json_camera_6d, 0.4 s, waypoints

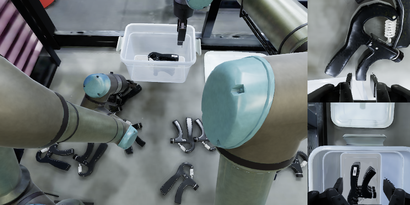R 109 -272 784, 2 48 88, -7 88 -48, 73. L -124 -95 883, 18 -14 97, -96 -22 15, 35. Camera 765, -2 -48 -88
{"right": {"position": [0.109, -0.272, 0.784], "rotation": [0.997, 0.055, -0.056, -0.075, 0.876, -0.477], "gripper": 0.073}, "left": {"position": [-0.124, -0.095, 0.883], "rotation": [-0.195, 0.964, 0.179, -0.964, -0.222, 0.145], "gripper": 0.035}}

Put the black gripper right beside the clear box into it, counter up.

{"right": {"position": [0.110, -0.272, 0.784], "rotation": [0.997, 0.053, -0.057, -0.074, 0.876, -0.477], "gripper": 0.073}, "left": {"position": [-0.122, -0.091, 0.899], "rotation": [-0.195, 0.964, 0.180, -0.964, -0.222, 0.145], "gripper": 0.035}}
